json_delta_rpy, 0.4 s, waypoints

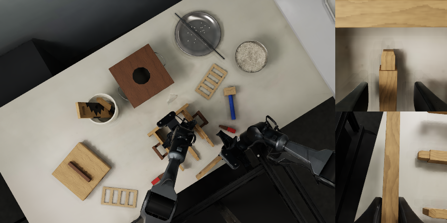R 91 -113 88, -11 54 -84, 98 19 -1, 12. L 256 -12 27, 8 -1 -100, 12 -99 2, 41. Camera 247 52 1331, 8 -5 -100, -52 -86 0

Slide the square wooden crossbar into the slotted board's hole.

{"right": {"position": {"x": -1.2, "y": -0.3, "z": -10.4}, "rotation": {"roll": -0.1, "pitch": 0.2, "yaw": 0.2}, "grip": 0.00}, "left": {"position": {"x": -1.8, "y": 2.2, "z": -15.7}, "rotation": {"roll": 0.4, "pitch": 0.4, "yaw": 0.0}, "grip": 0.40}}
